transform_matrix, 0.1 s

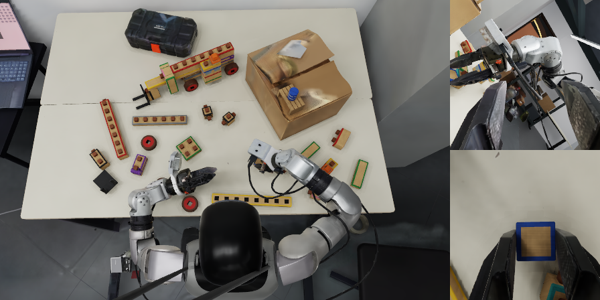R 304 -102 50, 25 43 -87, 88 -48 1, 30. L 239 44 169, 24 -94 25, -55 9 83, 46. Camera 14 3 1034, 32 0 -95, -2 -100 -1
right matrix: 0.416 0.875 0.248 0.304 0.764 -0.484 0.426 -0.102 0.493 0.012 -0.870 0.050; gripper: 0.030
left matrix: 0.803 -0.546 0.241 0.239 0.340 0.086 -0.937 0.044 0.490 0.834 0.254 0.169; gripper: 0.046

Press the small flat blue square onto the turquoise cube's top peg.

right matrix: 0.525 0.798 0.294 0.298 0.680 -0.602 0.419 -0.129 0.512 -0.020 -0.859 0.079; gripper: 0.000
left matrix: 0.803 -0.545 0.241 0.239 0.339 0.085 -0.937 0.044 0.491 0.834 0.253 0.169; gripper: 0.047
